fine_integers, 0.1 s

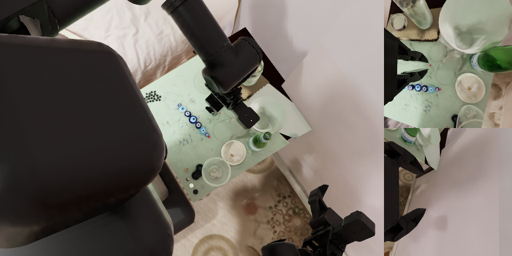R 469 -337 159, 78 22 -59, 27 -96 0, 94. L 342 72 32, 0 0 -100, -98 -19 0, 18. Camera 137 -102 986, 10 17 -98, 85 -52 0
46852,-33733,15948,-26666,-3644,-13604,9431,34151,7151,3200,-24200,20019,67,1771

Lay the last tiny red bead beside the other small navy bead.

46852,-33733,15948,-26666,-3644,-13604,9440,34144,7146,3187,-24174,20014,43,1884
